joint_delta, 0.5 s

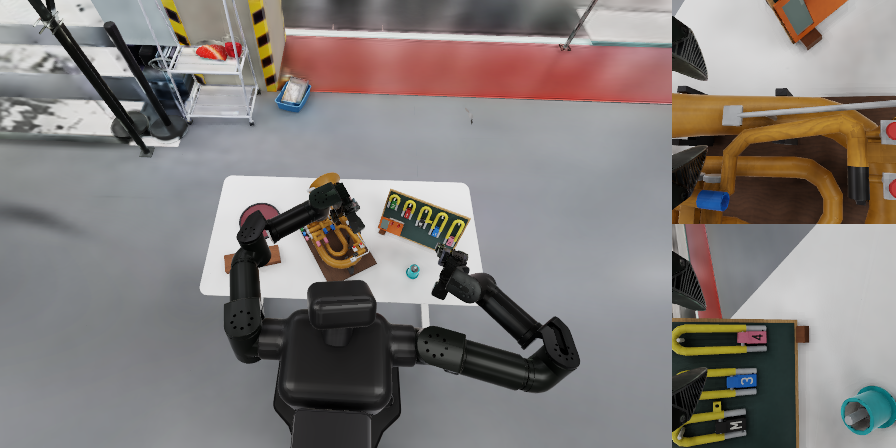R joints -102 -103 117 -138 67 -12 61, 406 -414 207, 63 -27 -73, 39 92 0, 55. L joints -75 16 -80 -73 -30 -3 -78, 565 -10 146, 24 -7 -97, -49 86 -18, 63. Camera -147 -10 1415, 47 3 -88, 5 -100 -1

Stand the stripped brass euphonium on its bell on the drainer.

R500500500500500500500501 L520459475600483467562497
